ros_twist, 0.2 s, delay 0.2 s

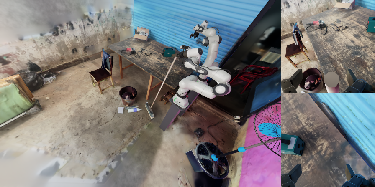R 629 -768 420, 42 -23 -88, -47 -88 1, 88. L 353 136 466, 81 -16 -57, -30 -94 -16, 88. Camera -281 1294 1109, 47 -46 -75, -64 -77 8

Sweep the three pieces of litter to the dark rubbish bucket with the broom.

right_twist: {linear: {x: 0.000, y: 0.000, z: 0.000}, angular: {x: 0.00, y: 0.00, z: 0.00}}
right_gripper: {position: 0.088}
left_twist: {linear: {x: -0.025, y: 0.009, z: 0.079}, angular: {x: 0.00, y: 0.00, z: 0.00}}
left_gripper: {position: 0.088}
